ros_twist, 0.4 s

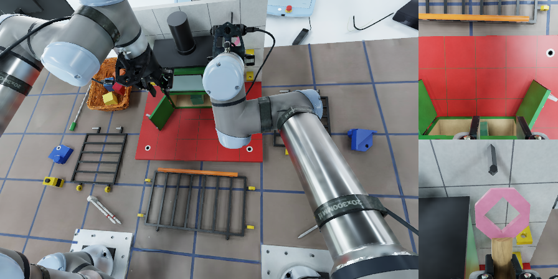R 656 -144 352, 76 1 -65, 0 -100 -2, 18. L 527 65 366, 0 0 -100, -1 100 0, 38. Camera 160 -198 895, 37 18 -91, 7 -98 -16

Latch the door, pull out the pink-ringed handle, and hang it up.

right_twist: {linear: {x: -0.002, y: 0.000, z: -0.001}, angular: {x: 0.00, y: -0.01, z: 0.00}}
right_gripper: {position: 0.000}
left_twist: {linear: {x: 0.003, y: -0.002, z: 0.000}, angular: {x: 0.00, y: 0.00, z: 0.00}}
left_gripper: {position: 0.038}
